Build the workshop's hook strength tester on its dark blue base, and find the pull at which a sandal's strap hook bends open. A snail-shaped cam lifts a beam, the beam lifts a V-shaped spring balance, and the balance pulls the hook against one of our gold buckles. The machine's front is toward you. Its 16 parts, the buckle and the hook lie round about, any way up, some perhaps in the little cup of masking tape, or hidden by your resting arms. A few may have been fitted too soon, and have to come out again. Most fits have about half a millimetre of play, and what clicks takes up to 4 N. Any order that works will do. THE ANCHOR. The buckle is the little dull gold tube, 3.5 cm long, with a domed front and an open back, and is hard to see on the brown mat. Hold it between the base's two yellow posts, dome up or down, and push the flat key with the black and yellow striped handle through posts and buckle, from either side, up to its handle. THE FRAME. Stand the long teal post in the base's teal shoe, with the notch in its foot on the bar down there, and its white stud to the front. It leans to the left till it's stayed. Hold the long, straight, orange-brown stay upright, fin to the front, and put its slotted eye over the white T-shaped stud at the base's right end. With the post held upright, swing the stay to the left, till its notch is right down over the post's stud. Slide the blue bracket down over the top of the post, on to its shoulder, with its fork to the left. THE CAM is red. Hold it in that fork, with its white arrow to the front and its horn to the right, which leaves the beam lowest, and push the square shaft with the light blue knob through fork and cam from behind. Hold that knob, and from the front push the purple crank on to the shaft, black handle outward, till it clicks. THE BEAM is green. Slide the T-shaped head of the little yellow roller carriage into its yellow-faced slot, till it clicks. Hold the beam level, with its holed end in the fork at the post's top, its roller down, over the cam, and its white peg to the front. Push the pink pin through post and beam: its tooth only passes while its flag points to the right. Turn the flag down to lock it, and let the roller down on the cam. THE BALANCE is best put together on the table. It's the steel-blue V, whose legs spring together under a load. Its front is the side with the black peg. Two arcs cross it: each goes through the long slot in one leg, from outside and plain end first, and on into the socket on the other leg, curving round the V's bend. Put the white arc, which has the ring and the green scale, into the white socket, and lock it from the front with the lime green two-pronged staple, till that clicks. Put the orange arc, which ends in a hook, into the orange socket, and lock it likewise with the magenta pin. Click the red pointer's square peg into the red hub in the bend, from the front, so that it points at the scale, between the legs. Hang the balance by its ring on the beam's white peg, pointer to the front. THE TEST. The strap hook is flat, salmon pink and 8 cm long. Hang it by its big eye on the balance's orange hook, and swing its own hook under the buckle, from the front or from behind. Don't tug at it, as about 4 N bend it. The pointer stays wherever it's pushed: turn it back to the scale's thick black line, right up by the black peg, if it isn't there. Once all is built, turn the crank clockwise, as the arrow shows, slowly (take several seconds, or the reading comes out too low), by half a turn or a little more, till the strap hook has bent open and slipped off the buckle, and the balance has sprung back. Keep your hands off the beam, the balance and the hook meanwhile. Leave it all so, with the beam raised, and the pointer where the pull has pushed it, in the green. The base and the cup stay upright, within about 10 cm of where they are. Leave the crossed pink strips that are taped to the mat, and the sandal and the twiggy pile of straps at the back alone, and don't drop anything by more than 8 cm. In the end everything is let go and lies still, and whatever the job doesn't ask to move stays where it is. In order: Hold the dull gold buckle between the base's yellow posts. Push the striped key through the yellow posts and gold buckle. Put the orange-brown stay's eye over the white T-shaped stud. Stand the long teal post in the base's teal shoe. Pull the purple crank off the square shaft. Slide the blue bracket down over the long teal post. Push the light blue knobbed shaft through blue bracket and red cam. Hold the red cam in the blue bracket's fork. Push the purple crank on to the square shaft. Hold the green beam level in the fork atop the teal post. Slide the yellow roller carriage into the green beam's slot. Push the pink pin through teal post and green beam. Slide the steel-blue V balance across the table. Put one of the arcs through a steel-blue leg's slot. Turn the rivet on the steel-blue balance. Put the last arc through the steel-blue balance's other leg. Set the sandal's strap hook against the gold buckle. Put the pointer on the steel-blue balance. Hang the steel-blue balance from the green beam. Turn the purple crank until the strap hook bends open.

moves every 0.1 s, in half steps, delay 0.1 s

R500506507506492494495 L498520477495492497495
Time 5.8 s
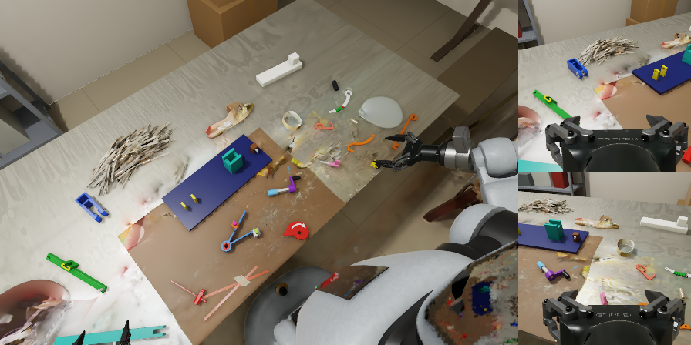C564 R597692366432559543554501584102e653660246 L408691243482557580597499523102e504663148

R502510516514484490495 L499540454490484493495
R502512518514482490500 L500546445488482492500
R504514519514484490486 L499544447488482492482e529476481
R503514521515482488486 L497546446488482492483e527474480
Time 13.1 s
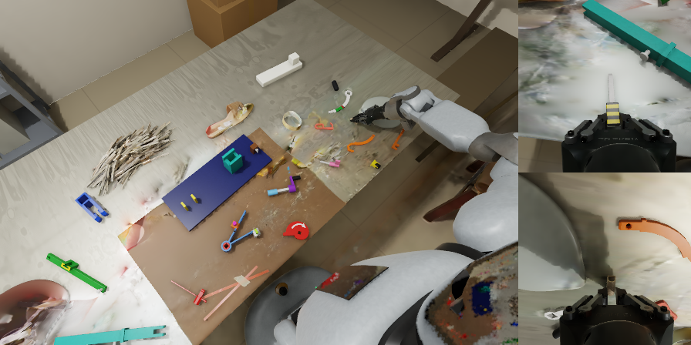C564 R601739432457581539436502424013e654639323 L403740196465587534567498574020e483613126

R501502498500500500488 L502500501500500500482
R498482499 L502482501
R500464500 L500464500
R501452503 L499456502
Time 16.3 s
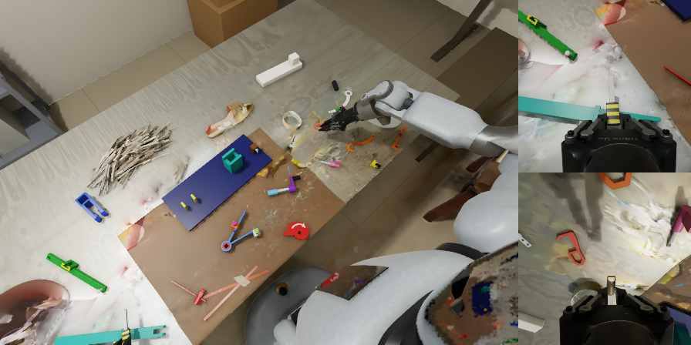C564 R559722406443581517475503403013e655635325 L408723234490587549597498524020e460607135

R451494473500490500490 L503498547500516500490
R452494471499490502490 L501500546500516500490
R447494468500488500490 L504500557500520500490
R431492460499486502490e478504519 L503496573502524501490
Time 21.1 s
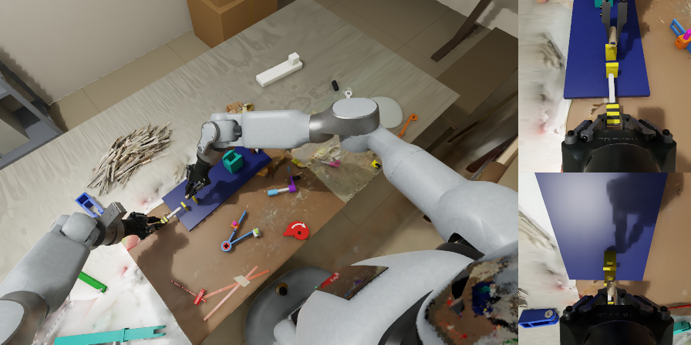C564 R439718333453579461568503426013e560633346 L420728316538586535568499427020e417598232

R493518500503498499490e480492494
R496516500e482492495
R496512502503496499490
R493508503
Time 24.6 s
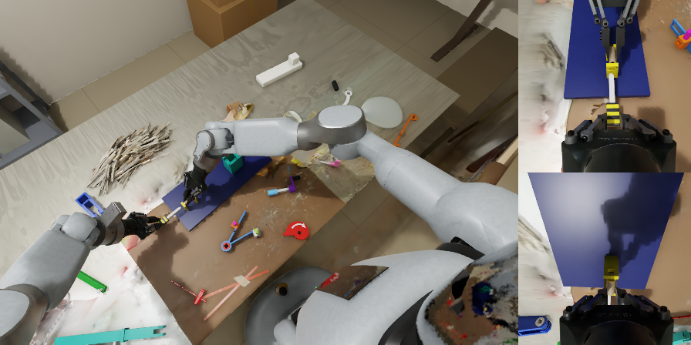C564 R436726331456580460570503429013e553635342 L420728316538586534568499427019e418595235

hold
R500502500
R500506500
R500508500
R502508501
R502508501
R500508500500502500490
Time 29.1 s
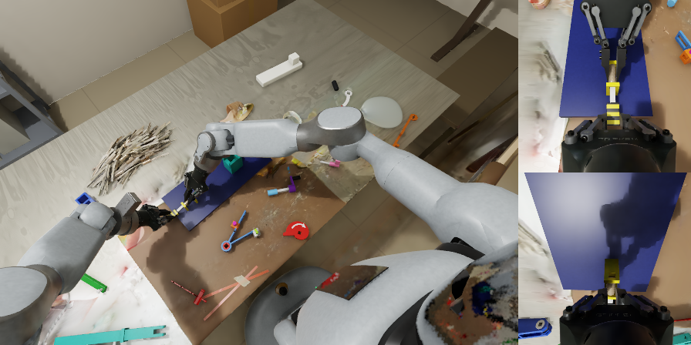C564 R436728331455580460570503428013e553636342 L428729323537586534570498428019e420594242

L522490521
L522490521
L522492521
L522492521
L522490521
L522490521
L522490521
L522492521
L522492521
R501502498503500499490 L507492507506500494490
R501502498505500496490 L495494497509500494490
L489494491506500494490
R500502500504500498490 L489498491502502497490
R501502498504500498490 L493500496502502497490
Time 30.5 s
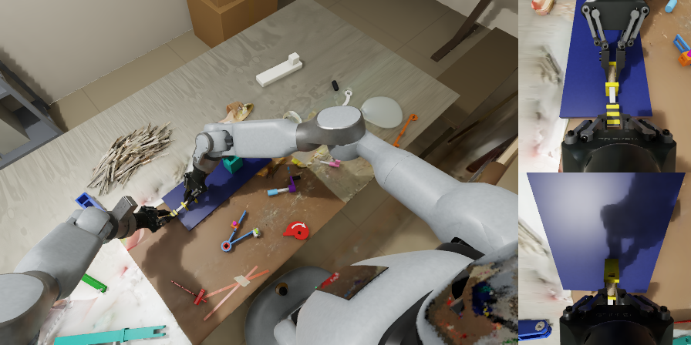C564 R436728331457581462569503428013e553635342 L428729322540584537570499428020e420595240

R501502498499500502490 L497498498498500503490
R500502500493500507490 L497494498492500509490
R500502500490500508490 L500492500492500509490
R500502500491500506490 L500494500493500507490
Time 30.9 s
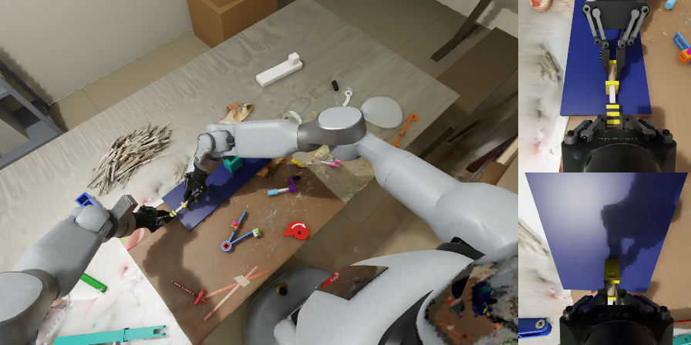C564 R436728331455580460570504428013e553636342 L427728322538586535569499428020e420594241

R502502501496500502490 L506498506498500503490
R502502501501502498490 L511500512503502499490
L513502513
R501500498504500498490 L515500514502500497490
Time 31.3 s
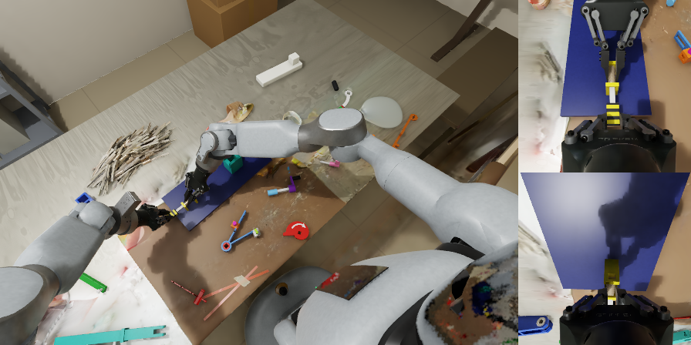C564 R436728331453578458569503428013e554637342 L428728323536587534569499428020e421592242

L511500512
L508500510502500497490
R500500500502500497490 L508500510
L508500510
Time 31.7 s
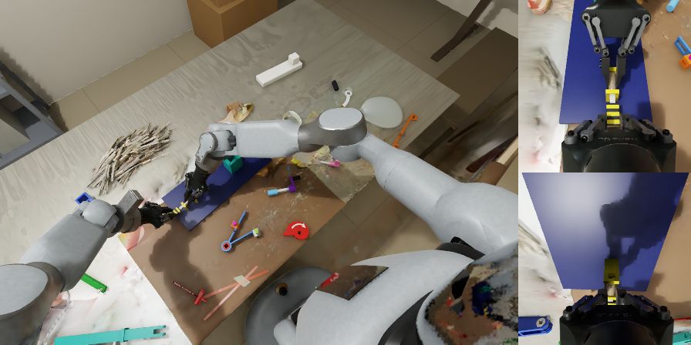C564 R436728331454579459569503428013e554637342 L430728325538586535569498428020e421593243

L507500507
L507500507
L506500506
L506498506
L506498506
L506500506
L506500506
L506498506
L506498506
L506498506
L504498505
L504498505
L506498506
L506498506
R500500500505500496490 L498500499506500494490
R500500500507500493490 L491502492510500492490
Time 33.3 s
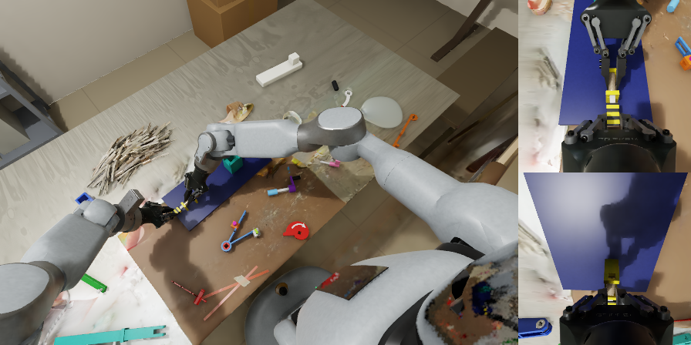C564 R436728331455580460569503428013e553636342 L431728325538585535569499428020e421594243

R500500500506500494490 L489500491506500494490
R500500500505500496490 L491502492502500497490
R502500501505500496490 L493502493502500497490
R500500500497500505490 L493498493495500504490
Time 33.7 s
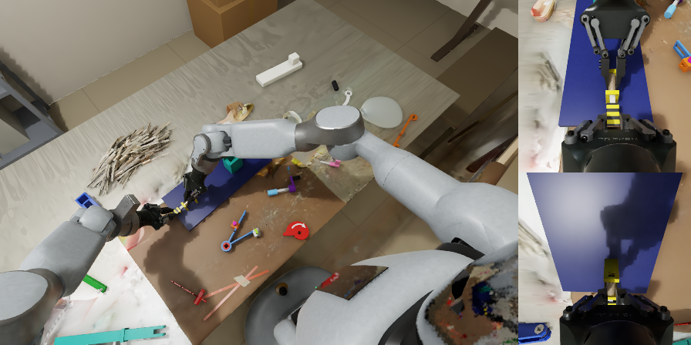C564 R436728331458583463569503428013e552635342 L431729325542582539569499428020e420596241

R500502500489500514490 L493494493486500515490
R500502500486500515490 L493492496486500515490
R502502501488500511490 L497494498490500512490
R502502501495502504490 L498498499498500503490
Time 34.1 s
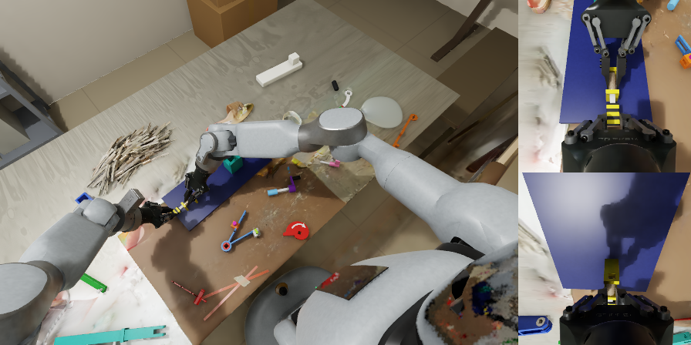C564 R436728331453578458570504428013e554637342 L430728325536587533570499428020e421593243

R502500501502502497490 L502500504502502497490
R500500500504500493490 L504502505504500493490
R502500501506498494490 L506502506506500494490
R500500500505500496490 L506502506506500494490
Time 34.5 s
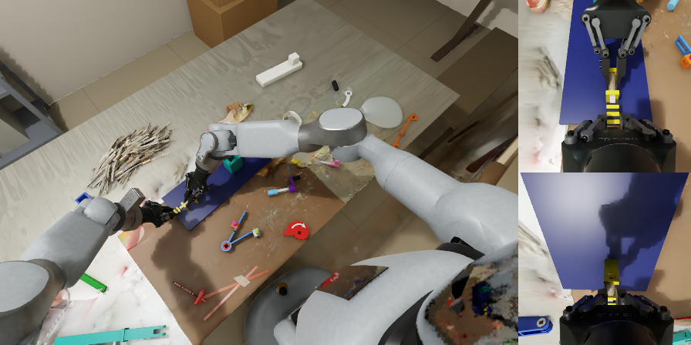C564 R436728331454579459569503428013e554637342 L430728325537587534569499428020e421593244

L504500505
L502500504
hold
hold
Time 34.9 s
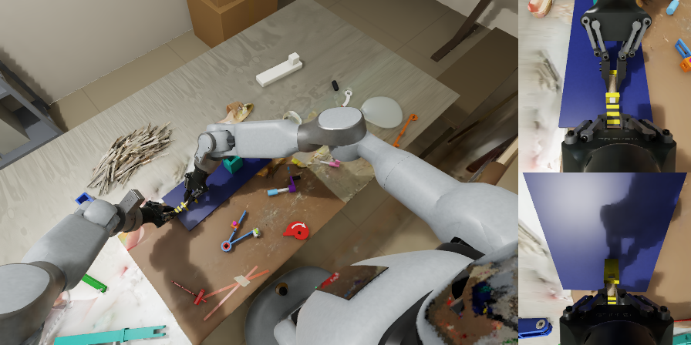C564 R436728331455580460569503428013e553636342 L431728326539585535569499428020e421594243

hold
L503498502499500502490
L506500506
L507500507498498503490
L509500508
L511500509
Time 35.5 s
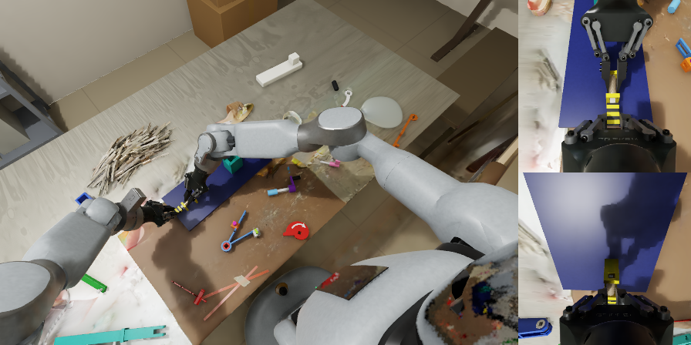C564 R436728331455580460569504428013e554636342 L431728326537586534570499428020e421593244

L513500513501498503490
L511500512
L512500510
L511500509
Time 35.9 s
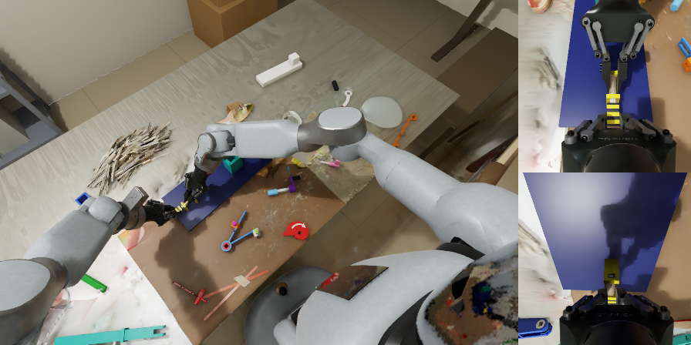C564 R436728331455580460569504428013e554636342 L432728326535587534571499429019e422592244

L511500509
L511500509
L509500508
L509500508
L509500508
L507500507
L507500507
L507500507
L506500506
L506500506
L506500506
L506500506
L506500506
L505500503
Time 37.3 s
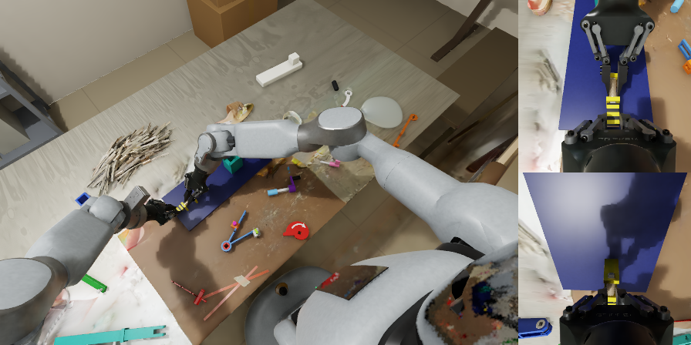C564 R436728331455580460569504428013e554636342 L432728327535587534570499429019e422592245

L505500503
L505500503
L505500503
L503500502
L503500502
L503500502
L503500502
L503500502
L503500502
hold
hold
hold
L502500501
L500502500
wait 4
R500500500500500500514 L500500500500500500514
R500500500500500500512 L500500500500500500512
R500498500500500500510 L500502500500500500510
R499496502 L497504493
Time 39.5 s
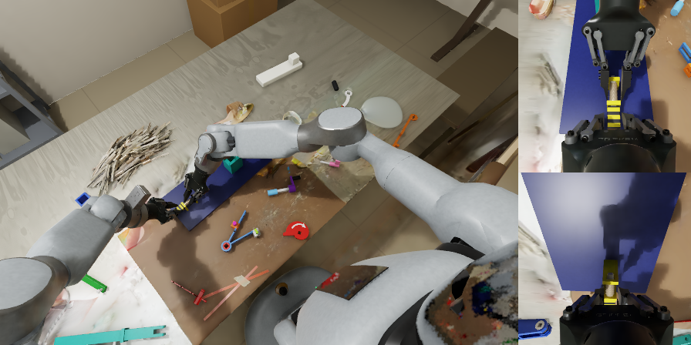C564 R436729331455580460569503428022e554636342 L433728328536586535570500429029e422592245

R499496502 L497504493
L496502495
L497502498
hold
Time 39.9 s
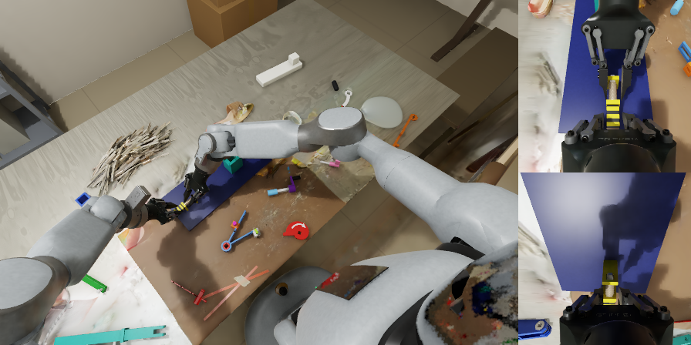C564 R436729331455580460569503428023e555636342 L433728328536587535570500429030e422592244

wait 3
R512478510 L489476488
R526454522 L481452478
R540454530498512499500 L474452459499504502500
R548466526498522496500 L480470442499510502500
R533486507497514498500 L491488459500508500500
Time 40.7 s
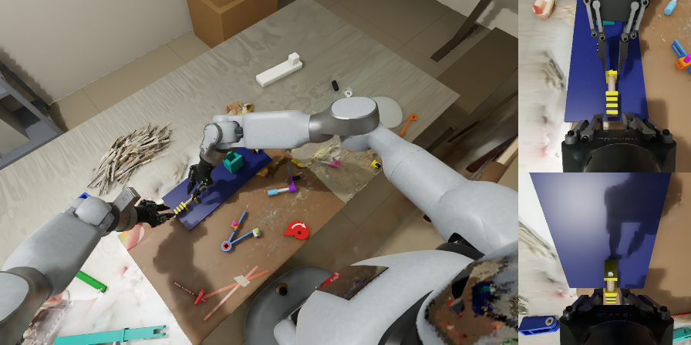C564 R442722336453580463565502424023e562633347 L428721322535587534569500427030e420587239

R528490501496514500500 L494498458499508502500
R532494506497522498500 L493502445498514503500
R545496512498524496500 L484508428498514503500
R543494507495522497500 L486508429498514503508e490498456
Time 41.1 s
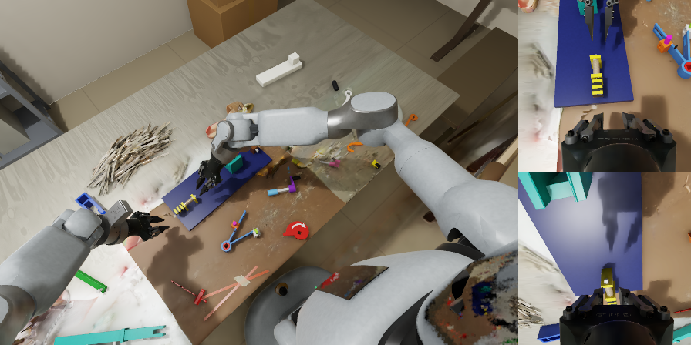C564 R449720339450581469553500415023e573634351 L425721311536589530563501422030e419585233

R542492505495524497500 L488506430498514503508e490500456
R541494510495524497500 L489504436499514502506
R543494507495522497505 L487504435498514503506
R546496510497524498505e555492507 L485506431498514503500
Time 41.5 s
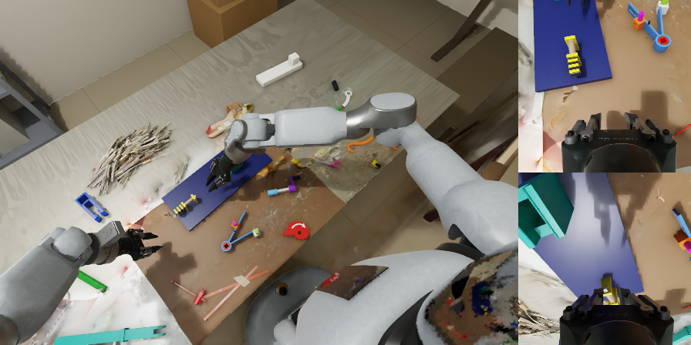C564 R457718342447581475538496407024e585635352 L422723296536590524554501416038e417584225

R546496510497524498500e554486509 L490506431498514503500
R555498514498522496500 L488508430498514503505
R556498517496524495500 L488506433498514503500
R560500515496524495500 L486506434498514503500e497502453
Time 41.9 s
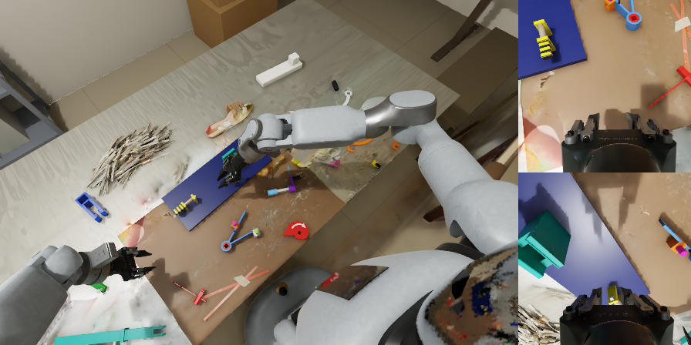C564 R467717346445582483520494402028e596634353 L418725281535592518545501411044e417583218

R561500516497522498500e558480502 L486506434500514504500e498504451
R567502517497522498500e562468504 L487506435501514503500
R572504525498522496500 L489504436499514502500
R570502521496522495500 L487506435498512503505
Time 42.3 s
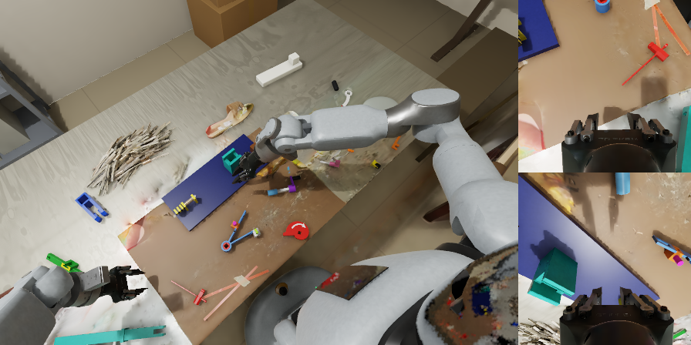C564 R479717351444582491503491400028e609632352 L414727267534593513535501406046e416583210

R572506521496522495500e559476493 L486506436498512503505
R571504522497520498500e555466495 L487506435499514502500
R547504516499512497500 L492502461501508503500e502506463
R547504516499514497500 L492504461501508503500e503508459
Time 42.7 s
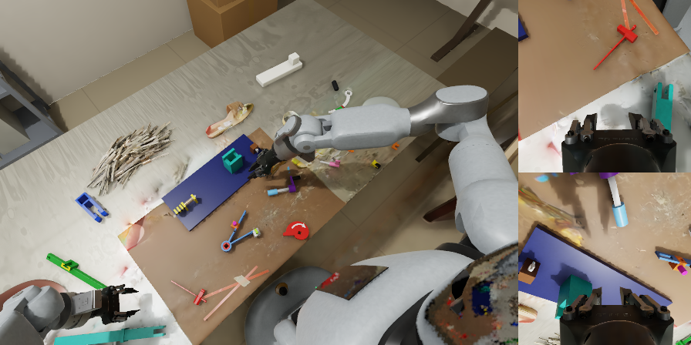C564 R493717355445583497488488401028e620628351 L411728253532594509527500404050e417583203

R557502515497518498500 L491504451501512503500
R575506524496522495500e553466489 L486506436498514503500
R546504513497514498500e527464498 L494502461499508502500
R546502518499512497500 L494502465499508502500e505510463
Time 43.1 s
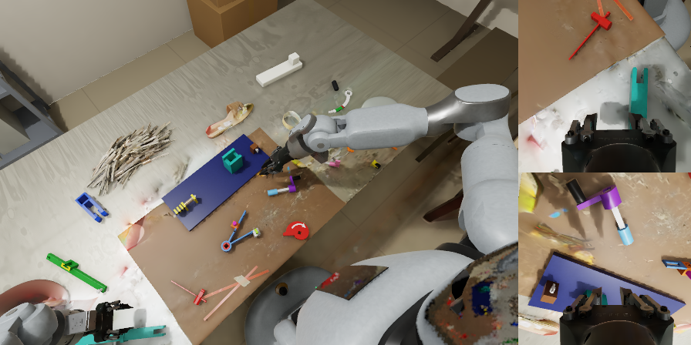C564 R504718359446584502476487404028e629624348 L408729242530595505519499402050e418584195

R558502521498518496500 L489504450501512503500e508516451
R574504526498522496500 L487508435499512502500
R546504513498514499500 L493504462499508502500
R546506513498514499500 L498500492
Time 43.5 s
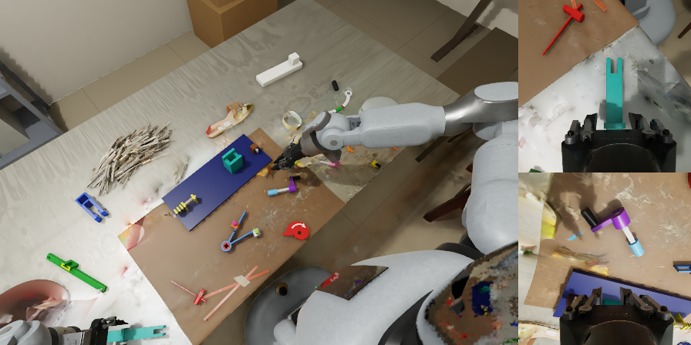C564 R515718364448585507464486408028e636620346 L406731232529596501511498401050e419586187

R557504518497520498500e533474486 L500496507e503506488
R575506524496524495500e541470481 L501498506e503508488
R547502516498512496500 L501500506
R545502515499512497500 L502500504
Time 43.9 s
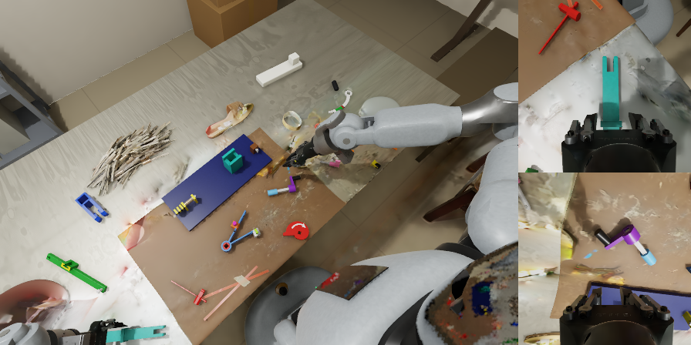C564 R526718367451586512453485413028e643616342 L405731231528596501511498401050e419587185

R558504521498518496500
R574506526498524496500
R547504516498514499500
R546504513497514498500
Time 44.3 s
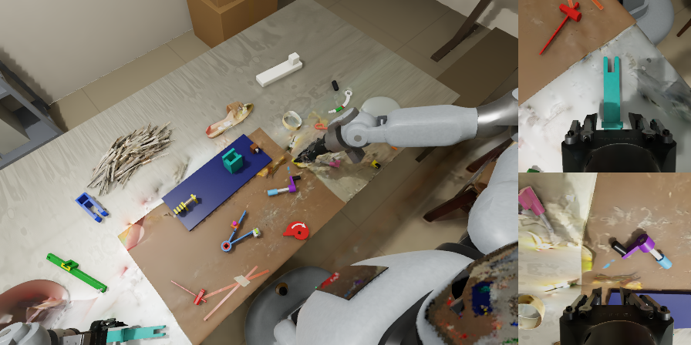C564 R536718372454587517442485420028e649614338 L406731231528596501511498401050e419587185

R557504518497518498500
R574506526498524496500
R548506514498514496500
R546506513498514496500
